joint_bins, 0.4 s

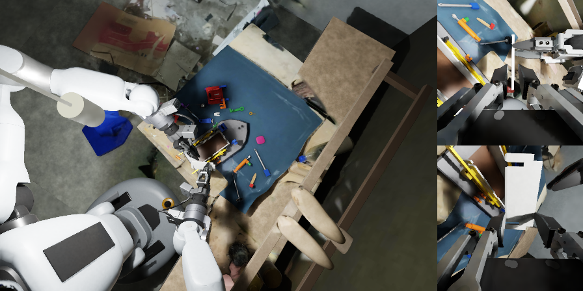R joints 55 73 -127 124 29 -30 27, 449 4 191, 58 51 -64, 32 57 75, 43. L joints -24 -30 80 -101 -104 29 22, 440 65 212, 9 -82 -57, -59 -51 63, 17. Camera 463 -40 1087, 8 11 -99, 81 -59 0

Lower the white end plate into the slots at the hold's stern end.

128 128 128 128 128 128 128 0 129 119 129 130 124 128 120 43
